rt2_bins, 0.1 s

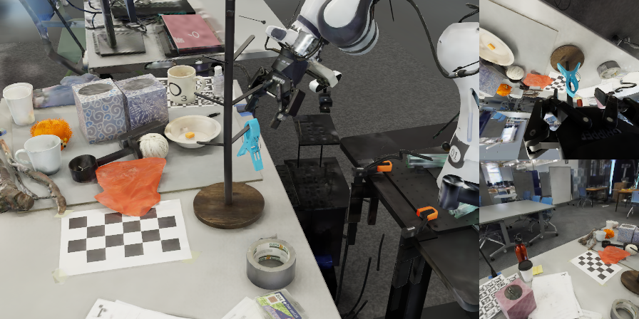R 460 -176 215, 57 20 -80, -35 94 -2, 87. Camera 810 973 898, -21 -81 -55, -97 26 0

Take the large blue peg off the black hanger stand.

0 130 129 125 128 128 128 0
